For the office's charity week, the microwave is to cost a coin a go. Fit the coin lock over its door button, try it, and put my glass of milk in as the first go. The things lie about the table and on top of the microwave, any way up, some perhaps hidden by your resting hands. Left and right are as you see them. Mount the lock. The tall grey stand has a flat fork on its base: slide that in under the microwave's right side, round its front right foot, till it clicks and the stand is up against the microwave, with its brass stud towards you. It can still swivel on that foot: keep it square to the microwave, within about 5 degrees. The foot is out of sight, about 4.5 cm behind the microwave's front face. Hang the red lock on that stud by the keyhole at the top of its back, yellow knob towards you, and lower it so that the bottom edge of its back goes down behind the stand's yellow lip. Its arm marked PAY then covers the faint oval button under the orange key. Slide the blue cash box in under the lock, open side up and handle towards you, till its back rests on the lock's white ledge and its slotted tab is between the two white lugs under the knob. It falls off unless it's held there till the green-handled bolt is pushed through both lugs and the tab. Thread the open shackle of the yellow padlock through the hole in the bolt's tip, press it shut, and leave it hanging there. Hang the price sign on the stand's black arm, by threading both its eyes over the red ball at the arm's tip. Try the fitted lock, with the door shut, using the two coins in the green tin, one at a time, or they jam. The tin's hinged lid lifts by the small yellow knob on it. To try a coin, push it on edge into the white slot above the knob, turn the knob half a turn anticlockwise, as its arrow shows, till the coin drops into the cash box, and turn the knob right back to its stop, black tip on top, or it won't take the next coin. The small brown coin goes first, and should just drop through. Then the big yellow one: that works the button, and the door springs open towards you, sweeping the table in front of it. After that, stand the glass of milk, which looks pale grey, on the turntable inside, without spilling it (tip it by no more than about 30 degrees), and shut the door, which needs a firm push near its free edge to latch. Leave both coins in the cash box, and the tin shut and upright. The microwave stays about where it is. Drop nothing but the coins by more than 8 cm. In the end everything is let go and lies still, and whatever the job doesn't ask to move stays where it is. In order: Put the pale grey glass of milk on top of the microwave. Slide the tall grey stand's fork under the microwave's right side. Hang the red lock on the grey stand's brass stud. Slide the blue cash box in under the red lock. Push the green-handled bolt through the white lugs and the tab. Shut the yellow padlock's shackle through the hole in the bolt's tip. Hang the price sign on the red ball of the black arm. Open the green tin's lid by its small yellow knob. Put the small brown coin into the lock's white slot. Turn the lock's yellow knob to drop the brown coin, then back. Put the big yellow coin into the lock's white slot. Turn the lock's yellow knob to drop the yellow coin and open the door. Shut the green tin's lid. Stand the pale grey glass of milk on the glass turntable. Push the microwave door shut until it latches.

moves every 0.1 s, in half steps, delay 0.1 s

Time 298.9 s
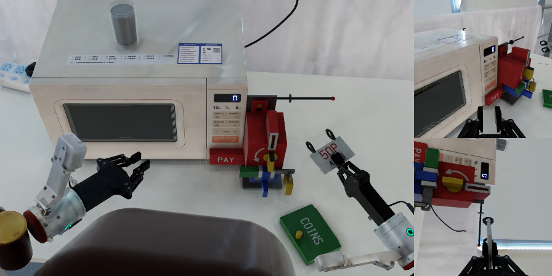C551 R561686387449481584493404474005e616665256 L470686384568516572572504431018e366642283

R549496550500534514496 L497490508499490492500
R547498554500534516496 L502496502
R524498533501520510496
R523496537501520508496
R535498550501526510496
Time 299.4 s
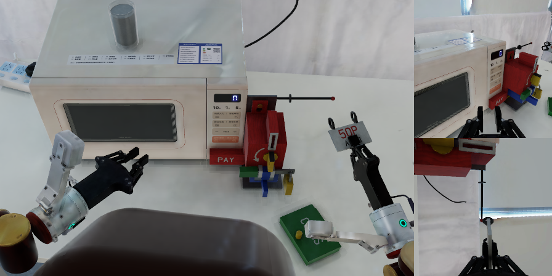C551 R571685398474476594496403475005e610673258 L469685386564514575576501435018e367643284

R523496539501520510496e464538519
R518496534501518508496e466532516
R522498531501518508496
R518498530501516508496
R515496526501514506496
